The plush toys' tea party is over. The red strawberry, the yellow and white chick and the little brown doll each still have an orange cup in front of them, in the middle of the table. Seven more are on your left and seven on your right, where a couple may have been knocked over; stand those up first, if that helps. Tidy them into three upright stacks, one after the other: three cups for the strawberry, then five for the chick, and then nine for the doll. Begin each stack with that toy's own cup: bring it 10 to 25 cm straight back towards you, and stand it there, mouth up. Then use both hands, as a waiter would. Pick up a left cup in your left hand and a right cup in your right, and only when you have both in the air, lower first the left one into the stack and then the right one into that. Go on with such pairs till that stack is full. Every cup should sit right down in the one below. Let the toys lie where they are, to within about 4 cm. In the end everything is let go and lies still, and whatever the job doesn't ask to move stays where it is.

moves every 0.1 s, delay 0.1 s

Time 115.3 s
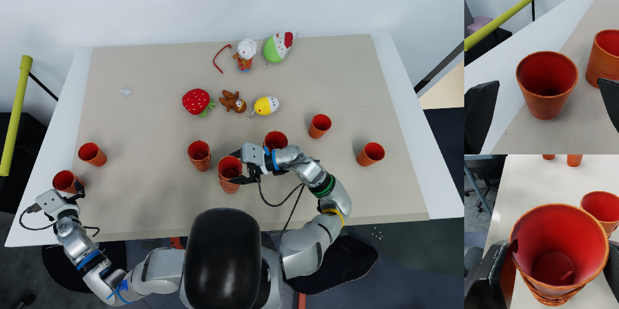C568 R494675305410544499499500600066e565670281 L369696301449535579584499555081e424682233

R500503499501499501516
R500501499500500500511
hold
hold
hold
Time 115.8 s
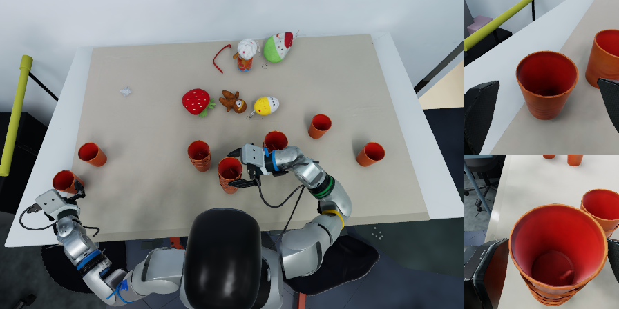C568 R494676305410543499498500600080e565671280 L369696301449535579584499555081e424682233

hold
R504498499
R507496500
R517491501
R524486501
R539480504500503501500
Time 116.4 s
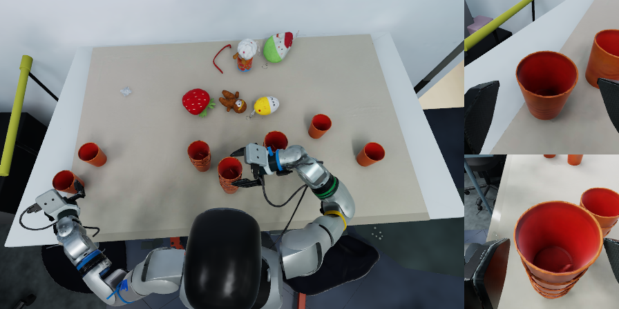C568 R498674305410544499498500600080e567669278 L369696301449535579584499555081e424682233

R548476505500505502500
R558477510501510503500
R561479513501513504500
R564489521502521505500
R566497528504527505500
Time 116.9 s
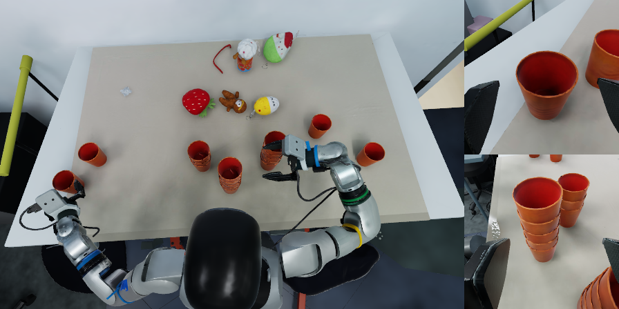C568 R521667309410542510512502599080e576663267 L369696301449535579584499555081e424682233

R565509534504534504500
R564514538505537502500
R560521542504539501500
R557525543503540500500
R551531543502540500500
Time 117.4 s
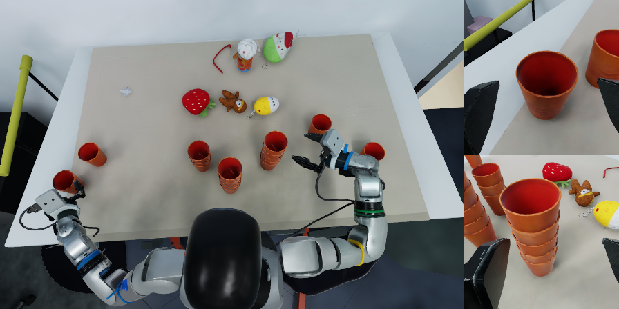C568 R547675325425536555560502580080e577668257 L369696301449535579584499555081e424682233

R546534542501540499500
R544535540501540499500
R542535538500539499500
R540530531500535498500
R538523525500530498500
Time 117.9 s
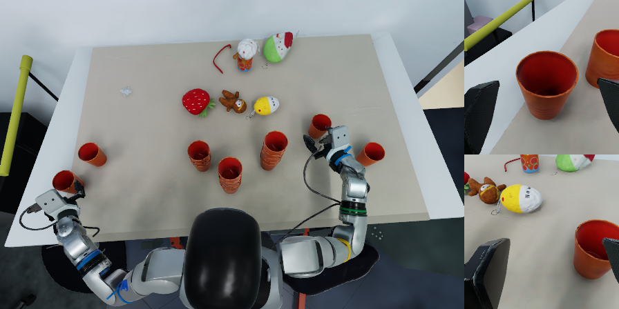C568 R565690344469534589595504532080e572679259 L369696301449535579584499555081e424682233

R529514516500521497500
R521508510500514498500
R511503504500507498500
R505501502500503498500
hold
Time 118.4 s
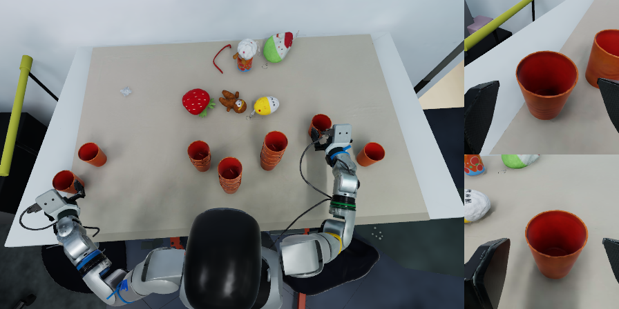C568 R574695350494534594600503506080e567682263 L369696301449535579584499555081e424682233

hold
R499498500
R499498500
R499498500
hold
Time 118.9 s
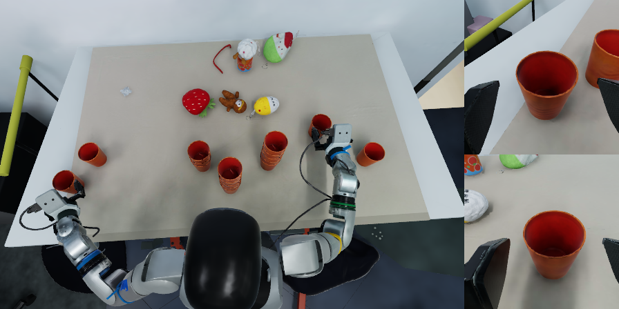C568 R574695350495534594600502505080e567682263 L369696301449535579584499555081e424682233

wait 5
R501502502 L499502502499501501500
R500503504 L498503504
R501508509 L496509508498501502500
R500512514 L494511513498501502500
R499517517 L492515515498501502500
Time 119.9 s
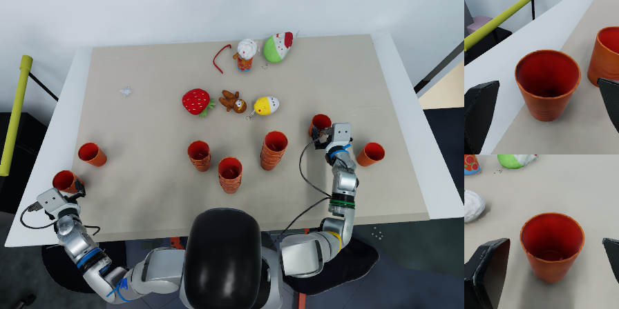C568 R575696351495534594600500505080e567682265 L368697302449535579584500554081e423682234

R499520518 L490518515
R499519516 L491517512
R499517513 L492515510
R498513509 L496510506
R497508506 L497506504
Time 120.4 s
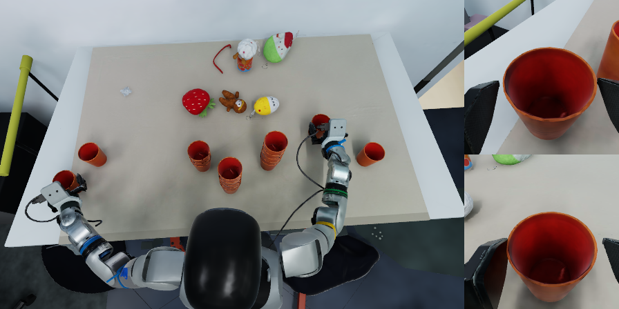C568 R575703359496534594600500504080e563682272 L364704308449535579584501554081e422682244

R497504503500499500474 L499502503499501501474
R496502502500498500474 L500500503499501501475
R496501502500499500486 L501499502499501501485
R495501502500499501489 L501498502500501500491
R496501502500499501489 L501498502500501500491
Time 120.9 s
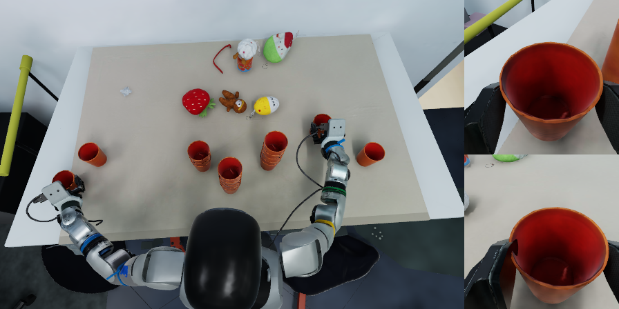C568 R575704359496534594600500504066e563681274 L364706309449536578584502554065e422682245

R496501502500499501489 L501498502500501500491
R497496501 L502493503500502500490
R498490500 L504489503500504500490
R496476498500498500490 L513480504500512500490
R497462496501497500490 L521474505501518499490
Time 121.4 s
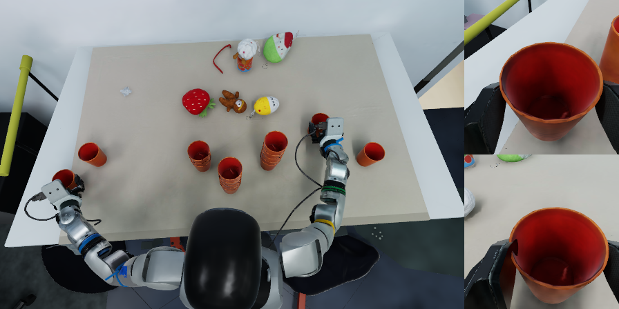C568 R574702360494535594600500506066e563681274 L365704309452537580587504550065e421681244

R489449490501491500490 L533469507501527498490
R481442485500486501490 L541469509502532497490
R471441479500480501490 L547471510502535497490
R464443475500477502490 L549473510502536498490
R458446471501475502490 L553477509502537498490
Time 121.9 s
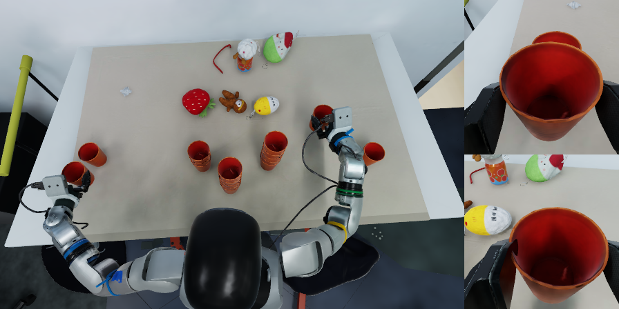C568 R567681354477535591597499525066e570673271 L381692312492539592600502508065e418674240

R456448469501474502490 L555483508501537498490
R453451468500473502490 L561488509500537497490
R452454467500473501490 L565489510500537497490
R450461465500474501490 L569490510499536498490
R448468464499474501490 L571490510499535498490
